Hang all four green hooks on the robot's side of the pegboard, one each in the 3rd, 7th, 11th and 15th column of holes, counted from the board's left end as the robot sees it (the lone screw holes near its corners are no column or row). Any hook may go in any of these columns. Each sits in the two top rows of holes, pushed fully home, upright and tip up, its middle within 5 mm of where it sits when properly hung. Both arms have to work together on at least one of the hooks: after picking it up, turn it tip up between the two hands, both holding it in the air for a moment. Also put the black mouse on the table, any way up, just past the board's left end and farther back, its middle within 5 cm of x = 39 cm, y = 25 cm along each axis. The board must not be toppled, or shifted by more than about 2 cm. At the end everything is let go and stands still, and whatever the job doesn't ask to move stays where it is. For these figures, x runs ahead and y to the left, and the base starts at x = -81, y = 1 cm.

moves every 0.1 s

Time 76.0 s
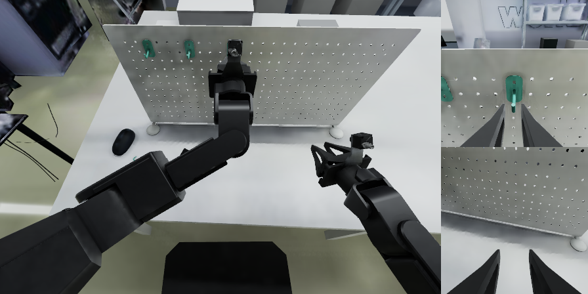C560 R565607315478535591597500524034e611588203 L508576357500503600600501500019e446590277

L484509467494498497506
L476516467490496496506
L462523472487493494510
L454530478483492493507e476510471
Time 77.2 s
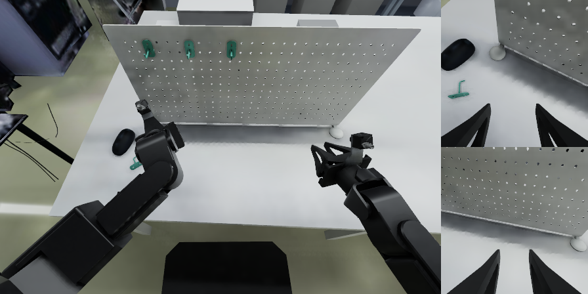C560 R565607315478535591597500524034e611588203 L458620329480576562590490542056e421596249

L439532488481487496511
L440536486480487496508
L447532488483489496510e483493489
L452527489485490497506e487494491
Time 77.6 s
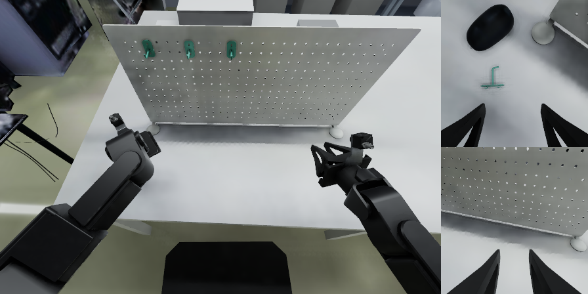C560 R565607315478535591597500524034e611588203 L439634322480591536583496556068e413593244

L467519493490492498505
L475510498494495500500
L488503500497498499500
L491498502
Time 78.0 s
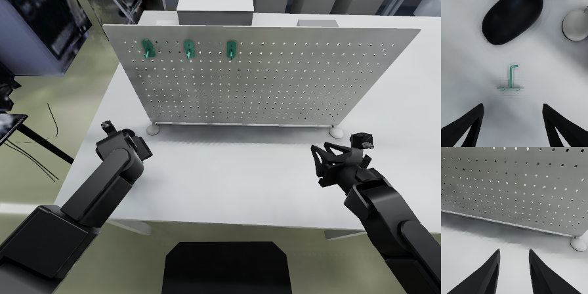C560 R565607315478535591597500524034e611588203 L432639320480594527580500560071e411593243

L494496503
L495497503
L495497503
L495497503
L496497503
